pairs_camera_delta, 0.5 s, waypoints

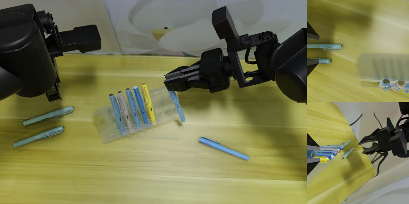R 43 -46 723, -90 22 37, 12 -69 71, 13. L -230 -25 750, -2 50 86, 32 82 -47, 33. Camera 839, 0 -26 -97

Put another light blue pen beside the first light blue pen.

R: position x=+74 y=+52 z=+34 rotation rx=+2.7 ry=+29.2 rz=-12.6 grip=-13 | L: position x=+0 y=+0 z=+0 rotation rx=+0.0 ry=+0.1 rz=-0.1 grip=+1
